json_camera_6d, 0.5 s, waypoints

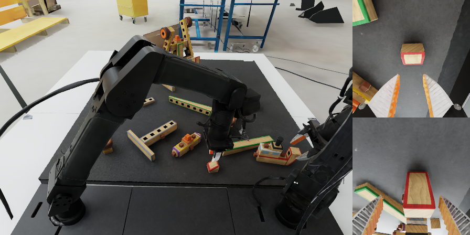R 412 106 640, -45 61 65, -18 65 -73, 64. L 119 115 608, -2 78 63, 10 63 -77, 27. Camera 557, 1 -77 -64
{"right": {"position": [0.412, 0.106, 0.640], "rotation": [0.873, 0.450, 0.187, -0.180, 0.654, -0.734], "gripper": 0.064}, "left": {"position": [0.119, 0.115, 0.608], "rotation": [0.994, -0.048, 0.095, 0.104, 0.628, -0.771], "gripper": 0.027}}

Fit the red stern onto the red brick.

{"right": {"position": [0.400, 0.113, 0.639], "rotation": [0.844, 0.497, 0.201, -0.189, 0.628, -0.755], "gripper": 0.063}, "left": {"position": [0.123, 0.125, 0.616], "rotation": [0.993, -0.068, 0.099, 0.119, 0.637, -0.762], "gripper": 0.026}}
